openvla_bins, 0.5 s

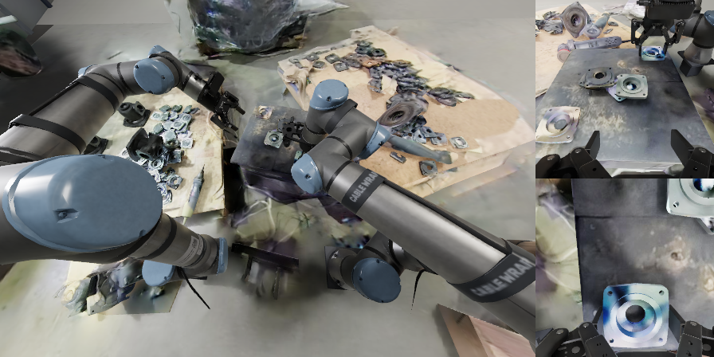R 148 -75 624, 3 37 93, 27 -90 35, 76. L -111 -237 624, 74 43 52, -27 89 -36, 88. Camera 567, -3 -38 -93

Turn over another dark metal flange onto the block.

128 130 131 128 128 128 155 128 128 128 128 128 128 255
